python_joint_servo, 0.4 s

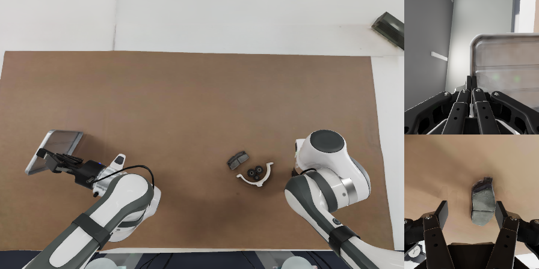R joints 0 6 9 -136 -13 117 -22, 392 -378 25, -37 -25 -89, 65 -76 -6, 65. L joints -11 5 -24 -143 91 76 -59, 486 440 235, 42 89 17, 8 15 -99, 4. Camera 472 11 764, 13 -2 -99, 1 -100 2
right.servo_j([0.003, 0.099, 0.152, -2.366, -0.225, 2.040, -0.384])
right.gripper.move(0.065)
left.servo_j([-0.197, 0.088, -0.427, -2.497, 1.589, 1.334, -1.036])
left.gripper.move(0.004)

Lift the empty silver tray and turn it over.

right.servo_j([0.007, 0.122, 0.145, -2.372, -0.287, 2.080, -0.325])
left.servo_j([-0.192, 0.094, -0.421, -2.515, 1.607, 1.335, -1.043])
left.gripper.move(0.000)
